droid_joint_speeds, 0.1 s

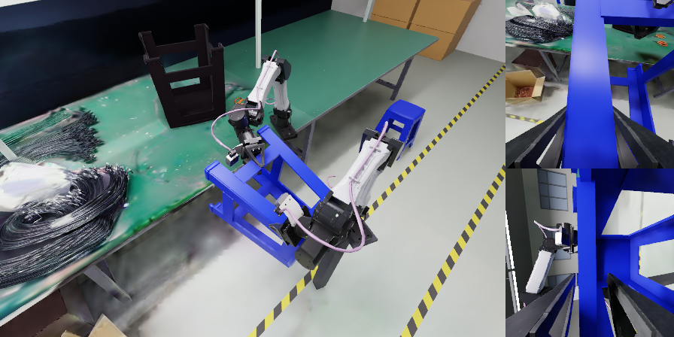R joints 43 109 82 6 -46 71, 306 141 273, -2 97 -25, 7 -25 -97, 41. L joints 29 91 70 -68 58 85, 314 321 222, 42 -74 -53, -85 -52 6, 51. Camera 520 689 895, -23 -65 -73, -94 34 -1

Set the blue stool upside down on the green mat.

[0.00, -0.01, 0.05, -0.07, -0.04, -0.11, 1.00, 0.00, -0.02, -0.02, 0.04, 0.00, -0.03, 0.87]
